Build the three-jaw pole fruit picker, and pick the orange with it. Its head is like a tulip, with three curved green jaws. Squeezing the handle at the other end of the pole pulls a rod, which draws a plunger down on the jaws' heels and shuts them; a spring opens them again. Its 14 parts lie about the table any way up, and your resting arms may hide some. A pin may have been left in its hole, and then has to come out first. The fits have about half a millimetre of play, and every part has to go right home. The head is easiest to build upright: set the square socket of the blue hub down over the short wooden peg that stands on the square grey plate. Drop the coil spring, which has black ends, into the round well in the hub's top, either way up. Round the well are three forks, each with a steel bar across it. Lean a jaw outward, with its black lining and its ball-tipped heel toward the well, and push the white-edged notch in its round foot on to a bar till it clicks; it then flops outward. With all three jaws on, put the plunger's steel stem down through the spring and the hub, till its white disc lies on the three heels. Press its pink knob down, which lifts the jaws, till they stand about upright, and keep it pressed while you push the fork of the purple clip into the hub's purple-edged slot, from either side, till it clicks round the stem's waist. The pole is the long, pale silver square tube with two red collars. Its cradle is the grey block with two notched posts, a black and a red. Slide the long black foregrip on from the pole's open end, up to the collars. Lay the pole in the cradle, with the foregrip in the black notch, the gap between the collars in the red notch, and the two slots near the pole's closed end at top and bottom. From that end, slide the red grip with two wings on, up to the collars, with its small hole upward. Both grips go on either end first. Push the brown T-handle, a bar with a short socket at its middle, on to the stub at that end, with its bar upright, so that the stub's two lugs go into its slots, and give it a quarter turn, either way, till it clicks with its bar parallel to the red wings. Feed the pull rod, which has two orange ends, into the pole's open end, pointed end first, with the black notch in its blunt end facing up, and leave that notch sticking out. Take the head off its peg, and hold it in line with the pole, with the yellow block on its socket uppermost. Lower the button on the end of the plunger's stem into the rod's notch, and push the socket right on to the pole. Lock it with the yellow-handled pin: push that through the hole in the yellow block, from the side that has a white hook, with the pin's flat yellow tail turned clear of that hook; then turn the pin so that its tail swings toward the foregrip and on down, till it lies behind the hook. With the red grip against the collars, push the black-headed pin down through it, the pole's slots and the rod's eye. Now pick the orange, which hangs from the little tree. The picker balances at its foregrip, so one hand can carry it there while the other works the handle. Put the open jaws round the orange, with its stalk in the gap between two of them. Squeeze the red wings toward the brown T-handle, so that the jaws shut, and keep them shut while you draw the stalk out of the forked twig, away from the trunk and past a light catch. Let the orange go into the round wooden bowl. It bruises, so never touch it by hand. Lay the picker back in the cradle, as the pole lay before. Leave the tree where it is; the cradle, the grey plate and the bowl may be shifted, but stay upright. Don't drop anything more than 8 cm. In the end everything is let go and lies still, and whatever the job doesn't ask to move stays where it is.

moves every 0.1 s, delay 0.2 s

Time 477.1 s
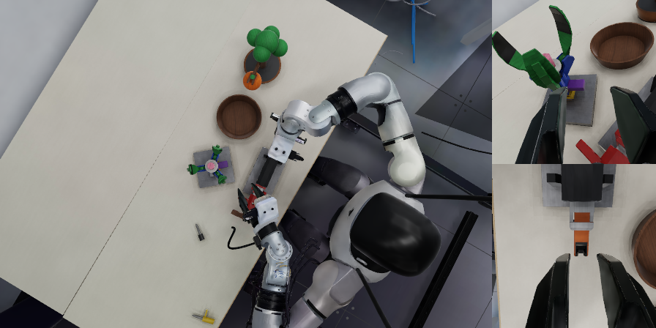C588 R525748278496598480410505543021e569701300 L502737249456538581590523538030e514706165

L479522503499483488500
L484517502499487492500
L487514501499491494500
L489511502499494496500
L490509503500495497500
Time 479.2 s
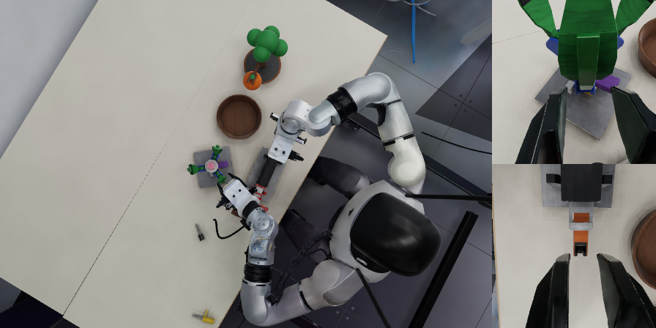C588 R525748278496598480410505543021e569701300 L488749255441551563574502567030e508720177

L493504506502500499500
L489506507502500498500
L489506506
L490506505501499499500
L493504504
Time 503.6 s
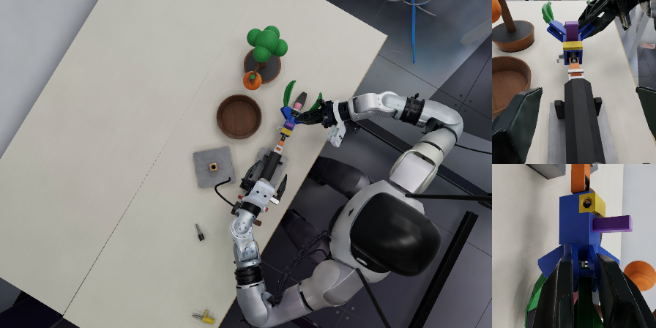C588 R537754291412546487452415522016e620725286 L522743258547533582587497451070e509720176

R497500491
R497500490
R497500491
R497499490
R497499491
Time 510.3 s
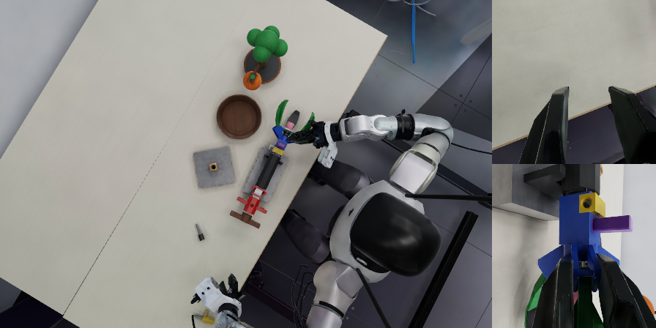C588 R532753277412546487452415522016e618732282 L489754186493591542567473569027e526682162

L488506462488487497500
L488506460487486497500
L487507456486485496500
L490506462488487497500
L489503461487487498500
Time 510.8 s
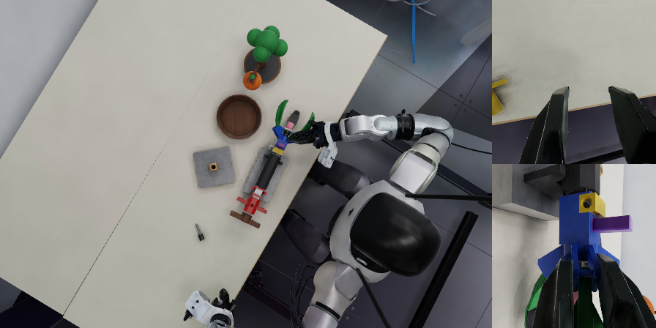C588 R532753277412546487452415522016e618732282 L484758175493596528553480582027e522688161

L490504462488488497500
L490505462488487497500
L495501465489489498500
L497501469490491498500
L498502474491492498500
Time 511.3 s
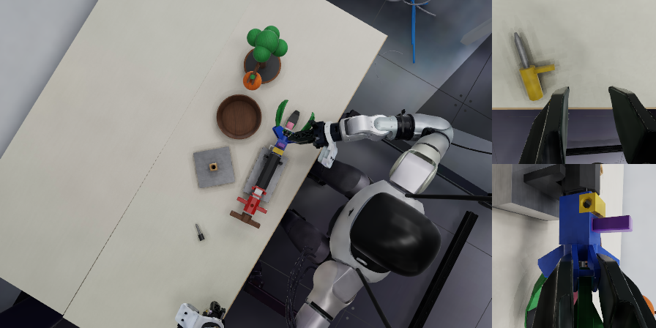C588 R532753277412546487452415522016e618732282 L478762164494599515540489591027e518697162

L499503474491493497500
L502502475492493497500
L502502476493493497500
L502502477493494498500
L502502478493494498500
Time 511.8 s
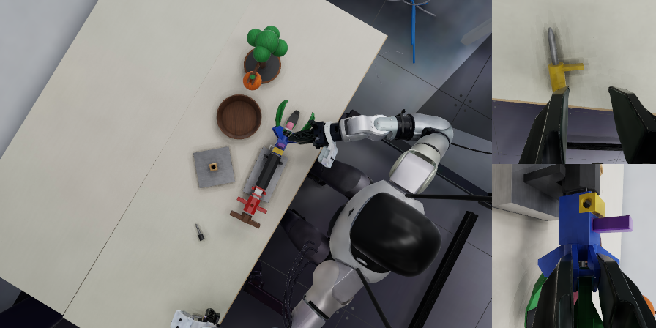C588 R532753277412546487452415522016e618732282 L475764159495600508533494594027e515701164

L502501477493494498500
L503500481494496498500
L504499483494497498500
L505498486495497498500
L505498487496497499500
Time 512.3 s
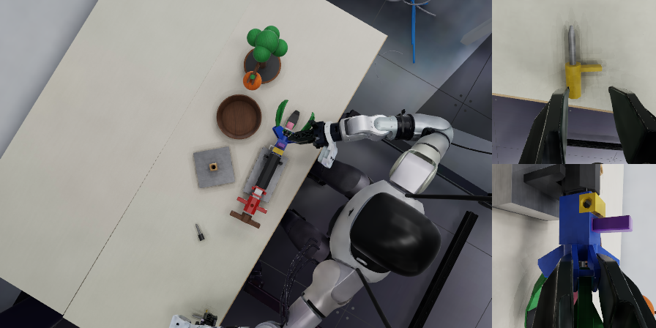C588 R532753277412546487452415522016e618732282 L474765156496600505529496596027e513704166

L506499487496497499500
L505499489497498499500
L502498493
L501498494
L501499495
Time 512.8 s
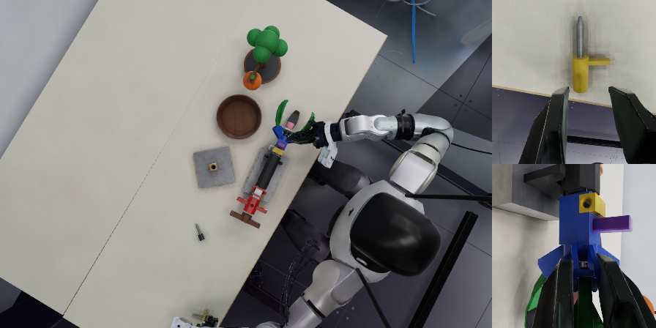C588 R532753277412546487452415522016e618732282 L475765154497600503527498596027e513704165

L501499496
hold
hold
hold
hold
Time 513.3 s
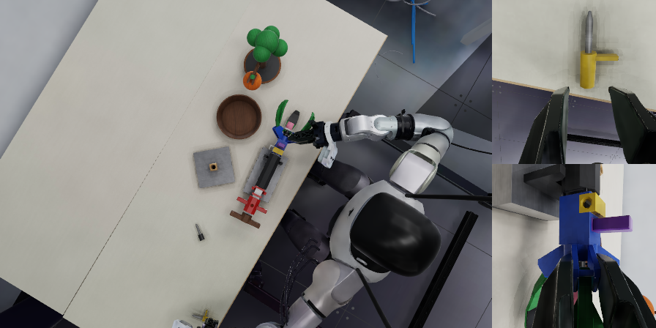C588 R532753277412546487452415522016e618732282 L475765153497600501526500596027e513704165

L500507500498500500500
L500512500497501501500
L500515501
L499510505
L497508505
L498508503500500501500
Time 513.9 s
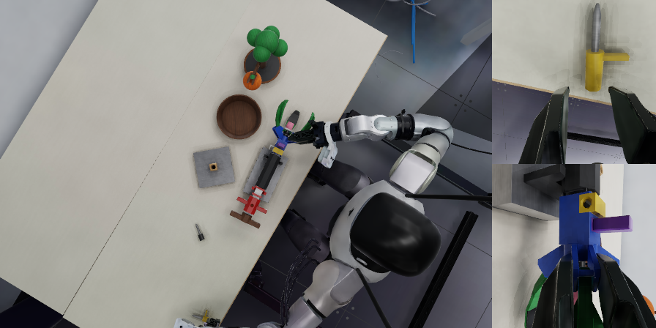C588 R532753277412546487452415522016e618732282 L476768152497600498527503596027e513705165

L499509502
L499509501
L498510502
L499508502
L499504500
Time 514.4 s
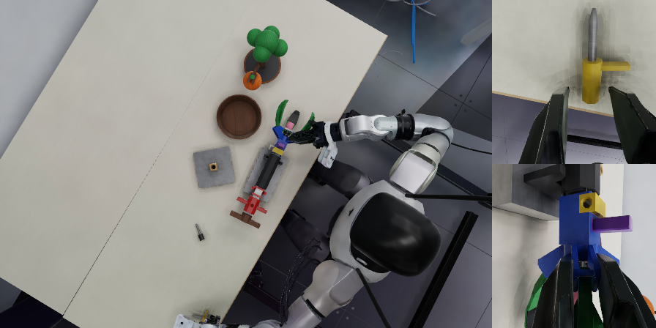C588 R532753277412546487452415522016e618732282 L476772152496600497528504596027e513707165

hold
L499501501500500500478
L500501501500500500478
L500501501500500500490
L501501501500500499493
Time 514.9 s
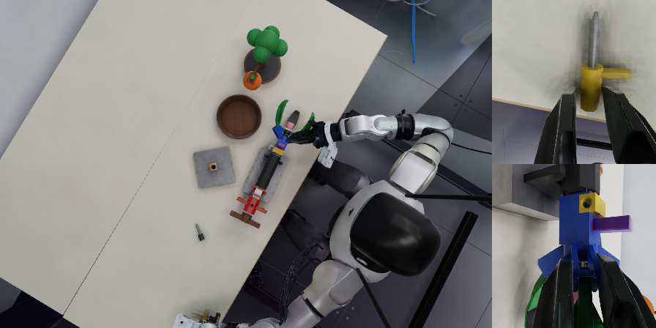C588 R532753277412546487452415522016e618732282 L475773152496600498527504596015e513708166

L501501501500500499493
L501501501500500500493
hold
hold
hold
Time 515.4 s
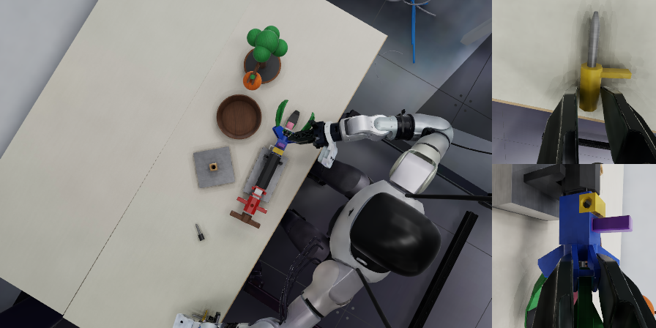C588 R532753277412546487452415522016e618732282 L475773153495600497528504596014e513708166

hold
L500487503500501500490
L499474507500503500490
L499471521502510502490
L498476531502517505490
L498487528503514504490
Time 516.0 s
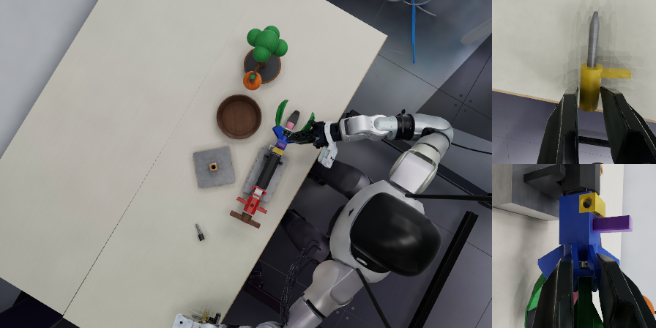C588 R532753277412546487452415522016e618732282 L475768154495600497530505595014e514705165

L496489534504515505490
L496487535504517507490
L499485542505522508490
L498485544506523508490
L498486545506523509490
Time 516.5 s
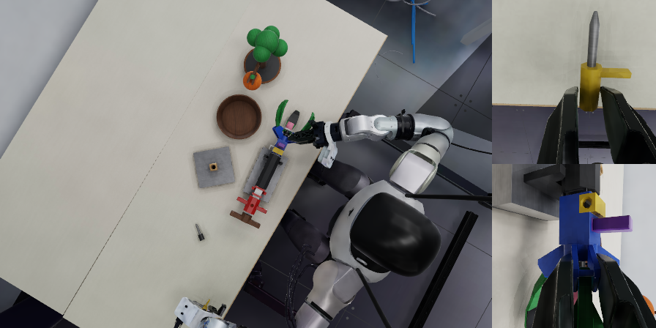C588 R532753277412546487452415522016e618732282 L477762165490599500551505586014e518696162

L499486544505523509490
L500487542505523509490
L500487542506523508490
L499486541506522509490
L500486541506522509490
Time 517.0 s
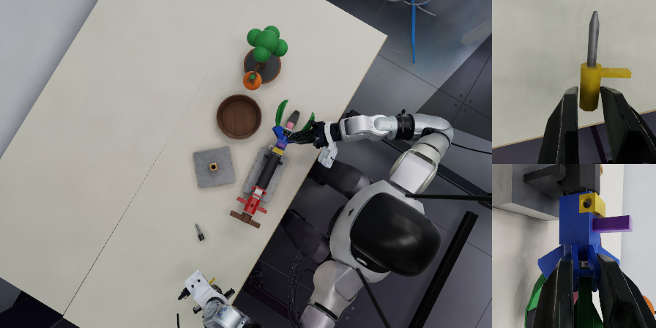C588 R532753277412546487452415522016e618732282 L479758181482598511576506565014e521689161

L500486540505523510490
L500486540505523510490
L500487539505523510490
L500487539505523510490
L502488539506524510490
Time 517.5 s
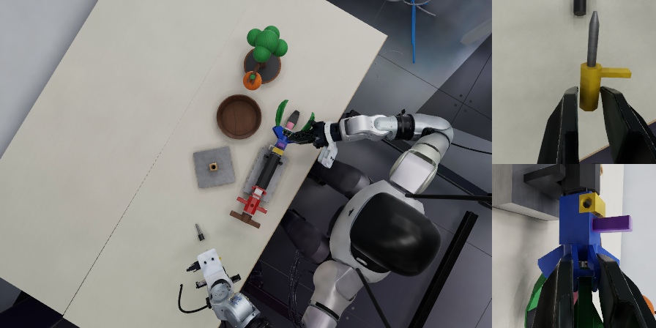C588 R532753277412546487452415522016e618732282 L482754196478594525592511538014e522688161

L502487539506524510490
L503487539506523510490
L503488539506523510490
L504488538506523510490
L504488538506523510490
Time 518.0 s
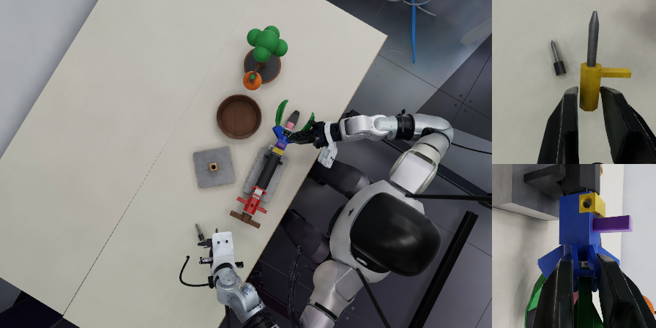C588 R532753277412546487452415522016e618732282 L485752210479590539598519508013e521690162

L504488537506523510490
L504488536506523511490
L504488535505523511490
L506489535505523511490
L506491534505523510490
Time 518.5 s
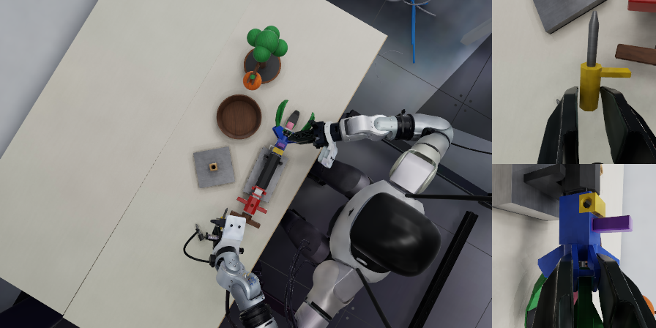C588 R532753277412546487452415522016e618732282 L488750223484584552593531479013e517697163

L507492532505522510490
L506492532505522510490
L506493532505522510490
L507493532505522510490
L507493531505522511490
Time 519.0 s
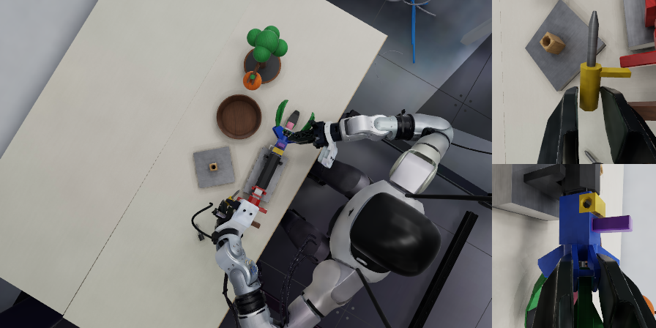C588 R532753277412546487452415522016e618732282 L492749238495578562575544450013e511705168

L508493531505522511490
L508493531506522510490
L509494532506522510490e491516522
L508494531505522510490e491514524
L509493532506522510490
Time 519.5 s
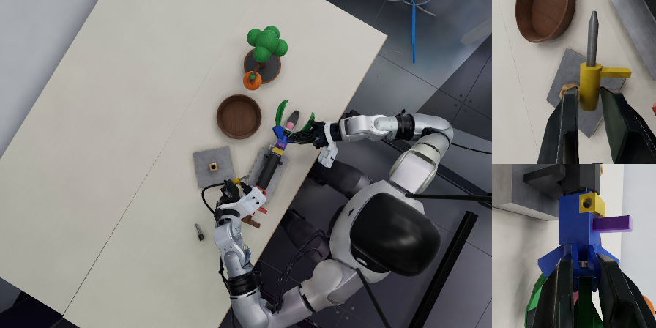C588 R532753277412546487452415522016e618732282 L495750249506575566552554434013e507711176

L507490530506521511490
L511494530505522510490
L510494530505522510490
L510495530505522510490
L510496529505522510490
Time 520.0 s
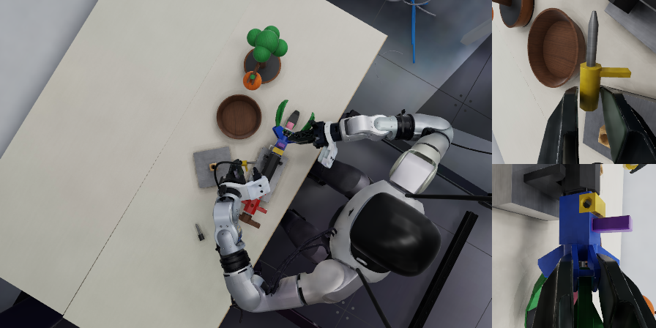C588 R532753277412546487452415522016e618732282 L498751262518573566521563425013e503716187

L507495519504514507490
L507495516504513506490
L508494517504513506490
L509494520505514506490
L505493513504509504490
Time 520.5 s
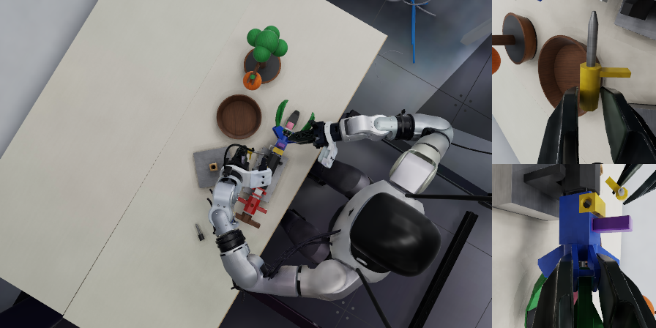C588 R532753277412546487452415522016e618732282 L501753270527574562495566425013e502716199

L505495510504506503490
L506495509504505502490
L508495510504506502490
L507495509504505502490
L507494509504505502490
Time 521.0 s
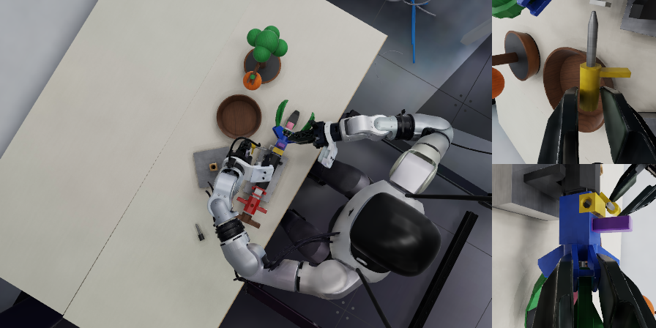C588 R532753277412546487452415522016e618732282 L503756274530574560484566426013e503716205

L507494510504505502490
L506494509504505501490
L504491508504503501490
L503489506503502501490
L504488506504502501490
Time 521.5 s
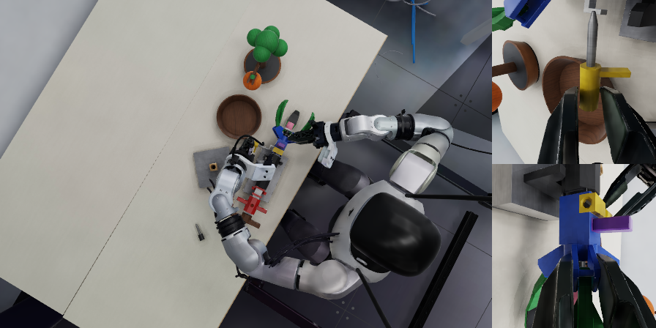C588 R532753277412546487452415522016e618732282 L505758275531574559479566428013e503717207

L503488506504502500490
L503488506504502500490
L502490506
L502493504
L502495503
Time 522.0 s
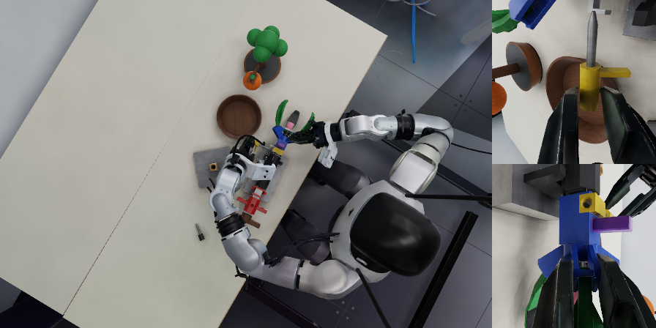C588 R532753277412546487452415522016e618732282 L505757276531574560478567429013e503716208

L501497502
hold
hold
hold
hold
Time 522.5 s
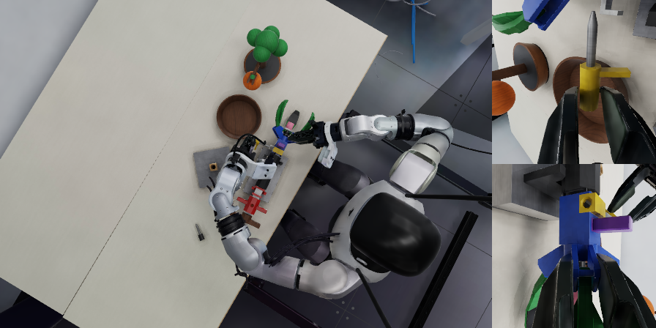C588 R532753277412546487452415522016e618732282 L506755277532573561477568430013e503716208

L503500500500502502490
L506500500500505504490
L507501500500506505490
L504502499500504504490
L503503498499502502490
L501503498
L499504498
